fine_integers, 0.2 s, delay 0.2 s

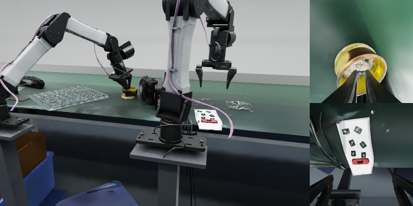R 269 -422 136, -1 1 -100, 1 -100 -1, 89. L 459 1 50, 31 -21 -93, 81 -46 37, 12. Camera -577 -409 337, 92 23 -32, 25 -97 0
26864,-42168,13609,-31304,-134,99,8919,45877,84,4973,24197,13929,2338,1183

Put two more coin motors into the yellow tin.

26869,-42163,13614,-31297,-135,122,8960,46343,-573,4172,23798,13739,2545,0
